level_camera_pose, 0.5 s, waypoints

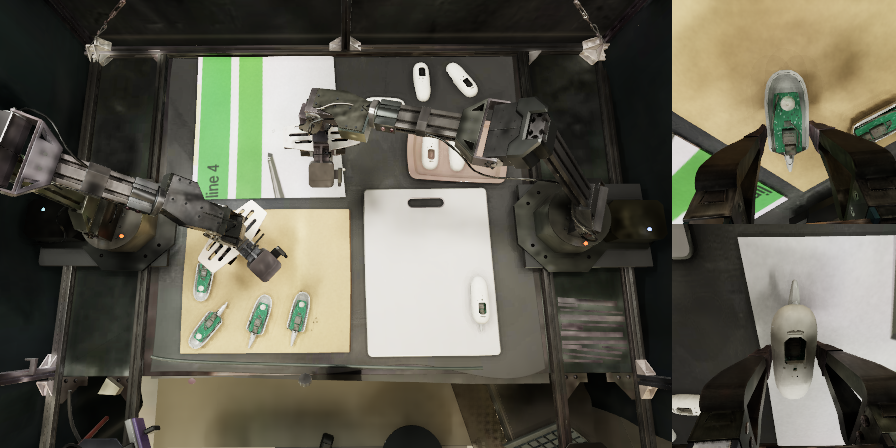R -28 929 370, 2 100 -1, -100 2 -3, 37. L -202 945 174, -2 100 0, -64 -1 -77, 36. Camera 986, 0 98 22, 100 0 0
R493732342502600499400502497037 L450736293498600500436499423036

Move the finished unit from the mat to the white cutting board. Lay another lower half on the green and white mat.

R524729303500600500400500497031 L476729323501600499406500467031
